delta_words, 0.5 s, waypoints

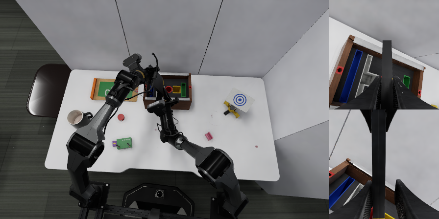R -12 786 407, -15 6 99, 85 -51 16, 24. L -65 733 471, 30 75 59, 84 -50 20, 12. Camera 996, 0 93 38, 100 0 0

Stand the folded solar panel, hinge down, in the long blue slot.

R right 40 up 8 near 46 tipnear 5 ccw 8 tipright 4 open 1 L up 3 away 1 tipaway 1 close 12
